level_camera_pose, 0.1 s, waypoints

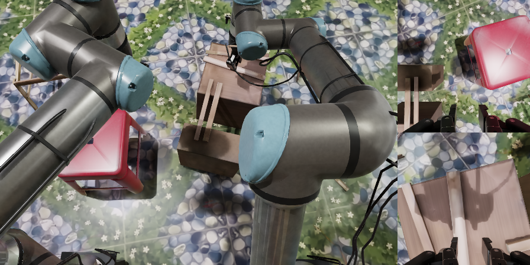R 123 850 590, 0 100 0, -48 0 -88, 37. L -193 634 385, -1 100 0, -97 -1 24, 34. Camera 1156, -1 93 36, 100 1 0
R531712398500600500452500412037 L452658346499600500403499524034

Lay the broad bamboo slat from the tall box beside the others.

R533713400500600500461500408037 L452658346500600500403500524034
